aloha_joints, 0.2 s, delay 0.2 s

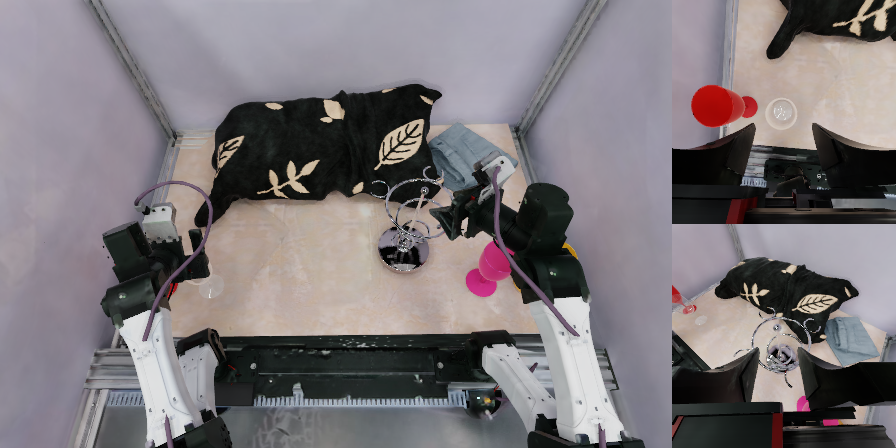R joints 4 44 56 -29 -32 -10, 253 -204 328, 77 59 -24, 61 -79 -1, 61. L joints 25 38 50 -55 15 12, 190 352 209, 74 7 -67, 10 -100 0, 89. Camera -155 -8 959, 50 3 -87, 0 -100 -3
[0.432, 0.668, 0.865, -0.959, 0.261, 0.208, 1.00, 0.074, 0.769, 0.982, -0.505, -0.562, -0.167, 0.69]

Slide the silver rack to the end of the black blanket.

[0.432, 0.668, 0.865, -0.959, 0.261, 0.208, 1.00, 0.075, 0.766, 0.972, -0.495, -0.561, -0.164, 0.70]
